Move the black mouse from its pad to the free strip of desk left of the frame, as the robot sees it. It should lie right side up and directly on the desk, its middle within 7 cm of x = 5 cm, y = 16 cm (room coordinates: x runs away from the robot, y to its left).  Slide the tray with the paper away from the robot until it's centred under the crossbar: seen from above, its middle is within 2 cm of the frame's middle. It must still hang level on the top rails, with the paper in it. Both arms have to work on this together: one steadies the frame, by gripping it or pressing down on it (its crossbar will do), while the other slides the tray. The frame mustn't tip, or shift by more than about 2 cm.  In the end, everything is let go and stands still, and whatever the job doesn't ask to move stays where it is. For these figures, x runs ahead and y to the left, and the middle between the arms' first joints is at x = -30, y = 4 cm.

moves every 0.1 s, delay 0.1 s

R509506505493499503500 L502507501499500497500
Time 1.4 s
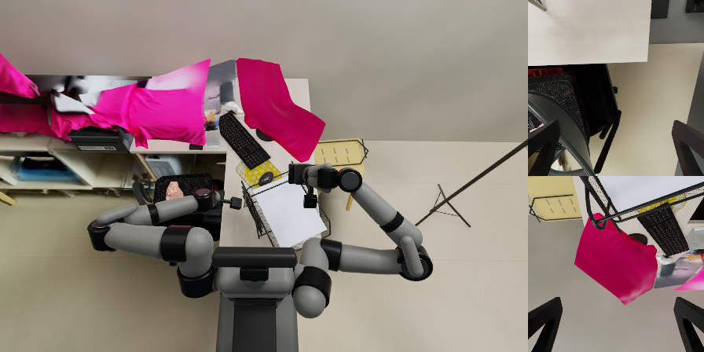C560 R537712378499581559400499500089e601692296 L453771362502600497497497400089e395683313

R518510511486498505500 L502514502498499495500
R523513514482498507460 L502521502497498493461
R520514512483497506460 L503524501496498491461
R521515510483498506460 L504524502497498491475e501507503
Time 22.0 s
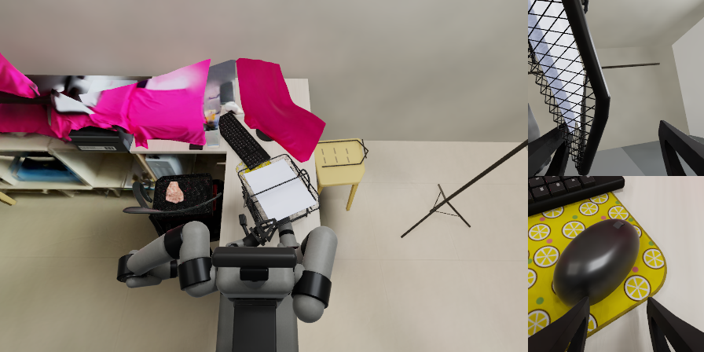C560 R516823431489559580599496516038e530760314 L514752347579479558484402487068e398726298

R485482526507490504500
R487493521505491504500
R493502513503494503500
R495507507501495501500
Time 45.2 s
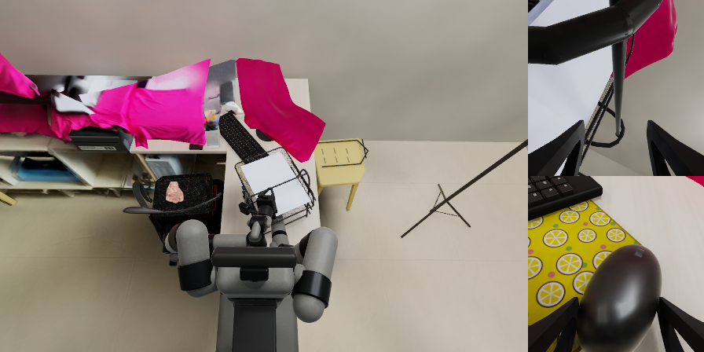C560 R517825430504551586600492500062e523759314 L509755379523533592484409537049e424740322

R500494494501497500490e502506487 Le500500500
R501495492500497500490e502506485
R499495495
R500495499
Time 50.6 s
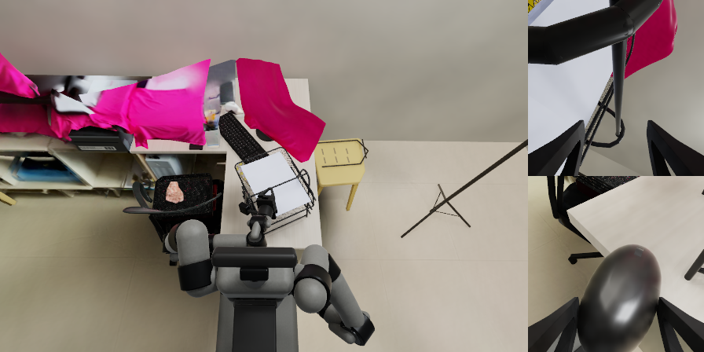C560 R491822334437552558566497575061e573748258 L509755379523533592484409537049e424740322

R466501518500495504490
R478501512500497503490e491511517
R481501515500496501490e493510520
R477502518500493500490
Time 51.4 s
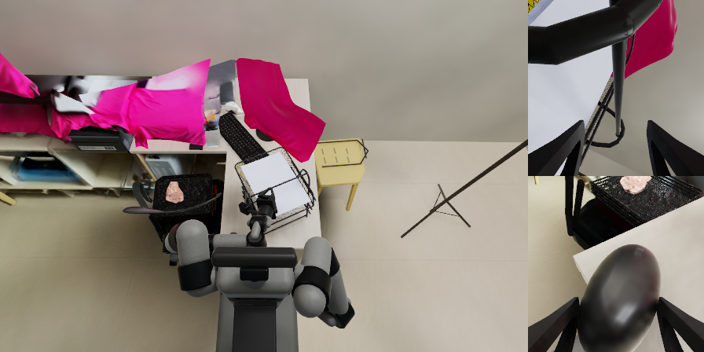C560 R471822345426548547554499584061e563758270 L509755379523533592484409537049e424740322

R472497528501494499490
R482495522502497500490
R488498525502500499490
R491504525501501496490
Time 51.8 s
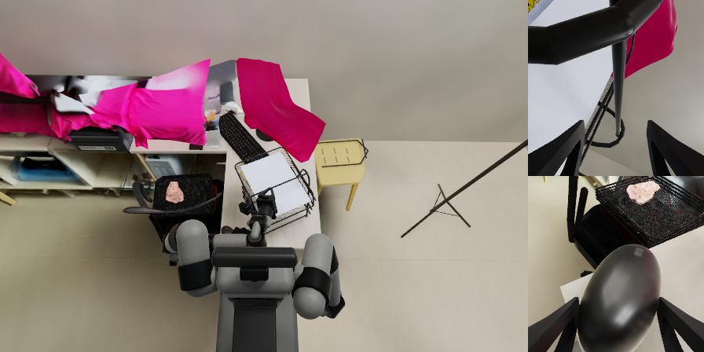C560 R463821354424549543548497588061e557761277 L509755379523533592484409537049e424740322

R490501523
R497498523502503498490
R503501520502504498490
R507506517501505497490
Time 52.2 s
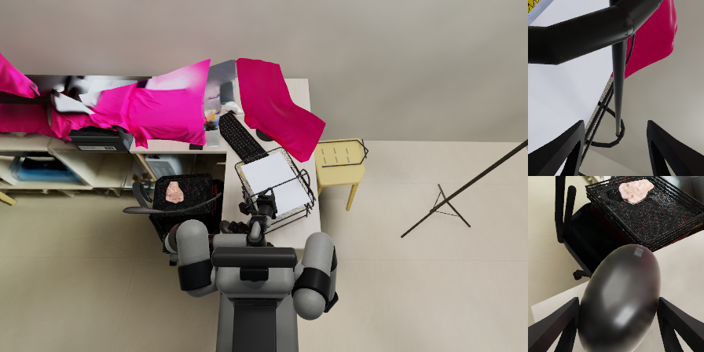C560 R460821361426550545549494587061e553763281 L509755379523533592484409537049e424740322

R507505516501505498490
R507506515502505498490
R506508510501504499490
R504508507501503500490
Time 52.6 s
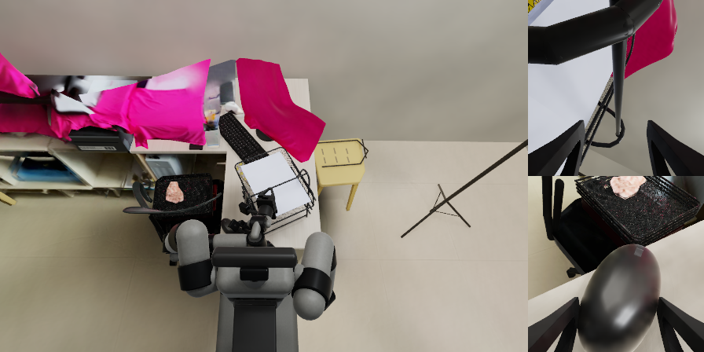C560 R461824364429552547552493585061e551763282 L509755379523533592484409537049e424740322

R504507507501503500490
R504508506501503500490
R504507506501503500490
R504504506
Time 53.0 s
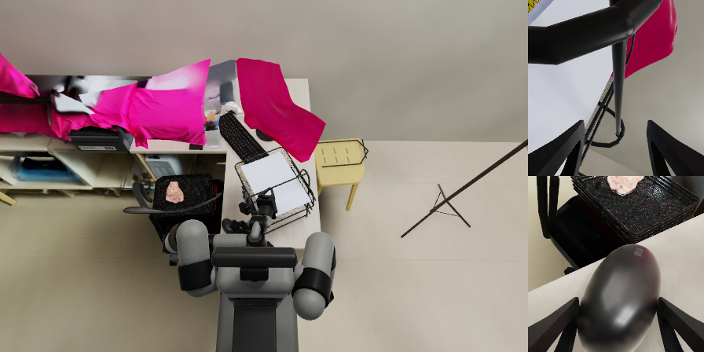C560 R462826365429552549553493585061e549763283 L509755379523533592484409537049e424740322

R504503505
R505503504
R505503504
R504503503
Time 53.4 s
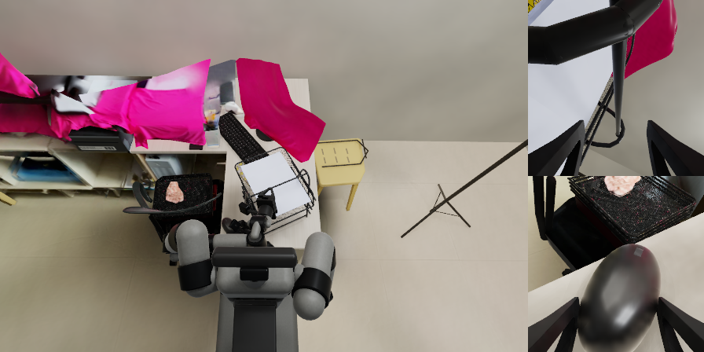C560 R462826366430551550554492584061e549764283 L509755379523533592484409537049e424740322

R502502501
R502502500
R502502500
hold
R501501501499500499520
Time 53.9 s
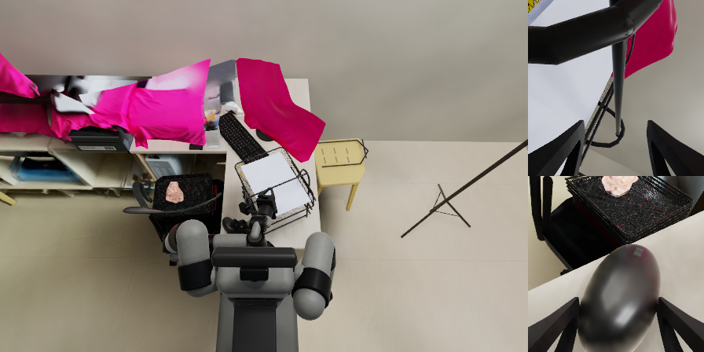C560 R462826367430551551554492583061e549764283 L509755379523533592484409537049e424740322

R500501500499500499520
R500501499499500500519
R498497500
R499498500
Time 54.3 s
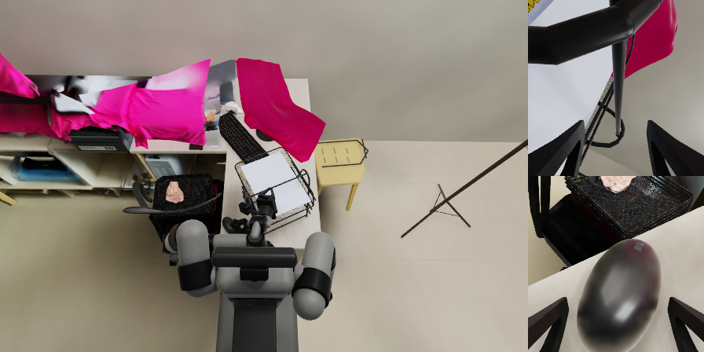C560 R463827367431552550555492583079e548764283 L509755379523533592484409537049e424740322

R499498500
R499498499
R496492500504501505500
R493486500508502509500
R495486498508503511500
R497489494507504511500
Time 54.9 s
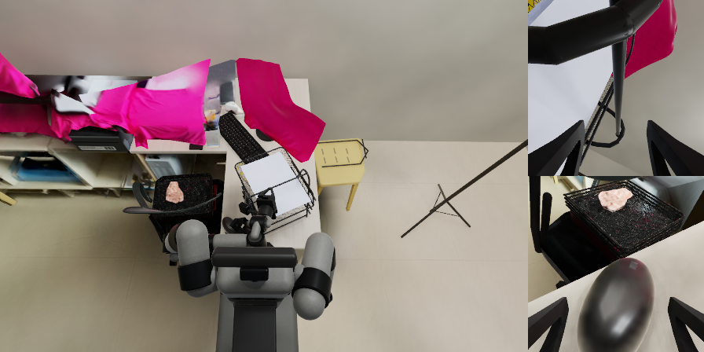C560 R461823367427542555556490582079e548764282 L509755379523533592484409537049e424740322

R500490492507504511500
R501491489507504511500
R503492484507504511500
R505493480507503510500
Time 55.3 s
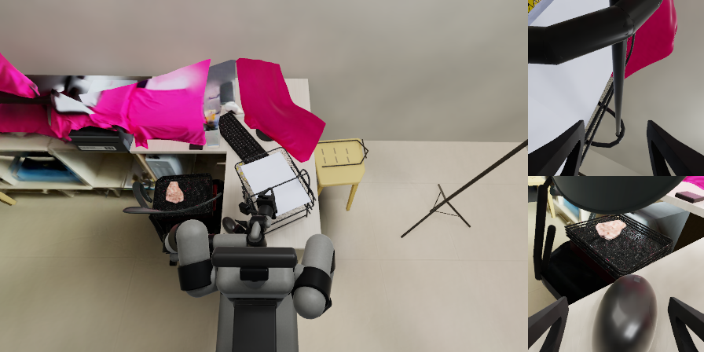C560 R461817364425523562561490578079e547764278 L509755379523533592484409537049e424740322

R505493472507502509500
R506492467508502509500
R504495472505501506500
R510496474506500505463
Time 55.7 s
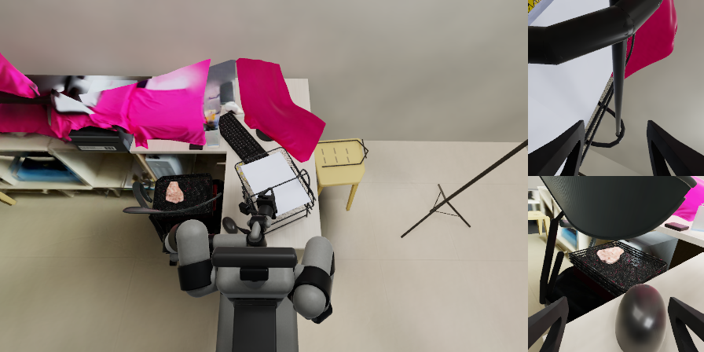C560 R463813355425506566565490575079e547764273 L509755379523533592484409537049e424740322

R517490473509500506463
R519494475508500504477
R521494476508499502500
R526491479511498502500
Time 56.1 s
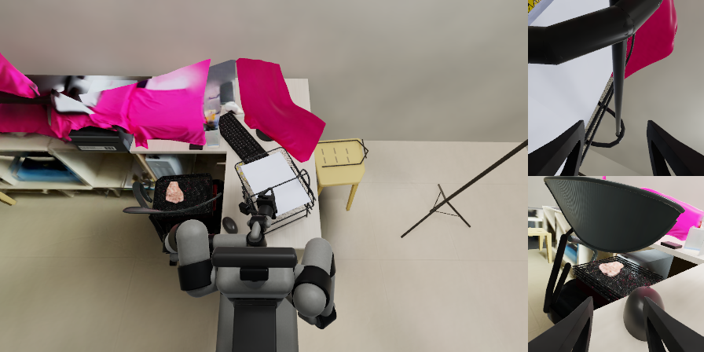C560 R468809345425493565566486574039e550762269 L509755379523533592484409537049e424740322

R531491481512498502500e508496488
R531491485512498500500e507496487
R530490486511497498500
R528488489511497498500
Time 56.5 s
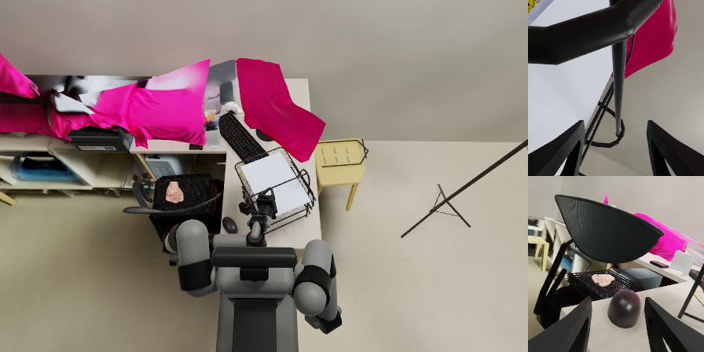C560 R481805337423480561564473572042e554761265 L509755379523533592484409537049e424740322

R532489497513498496500
R533488501514499495500e505497493
R528489502511499496500e502498492
R524490502510499494500
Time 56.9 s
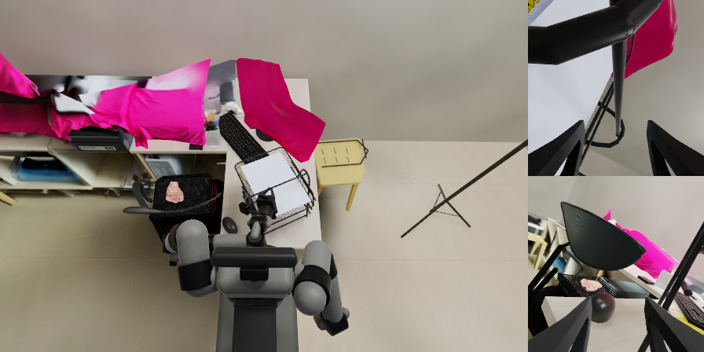C560 R496801337420475555560456567042e559759263 L509755379523533592484409537049e424740322

R524487502512498493500
R523490505510499493500
R523489508510500493500
R525486509513501491500e501499494
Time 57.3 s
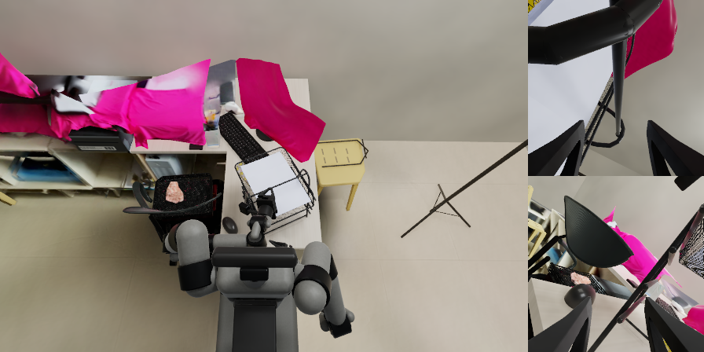C560 R505797338417476550553442561042e562758262 L509755379523533592484409537049e424740322

R521489509510502493500e498500495
R517489508509501492500
R518485508511501490500
R528483514513503487500
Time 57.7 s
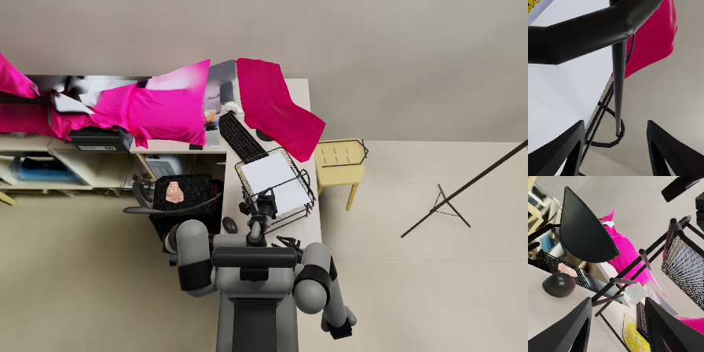C560 R514793342415479548546427550042e562757260 L509755379523533592484409537049e424740322

R525481513513503487500
R522481512513504487500e492502494 L498502505
R521482512513504487500e488504495 L496503511499499500500
R518483513512505488500 L493507516499498500460
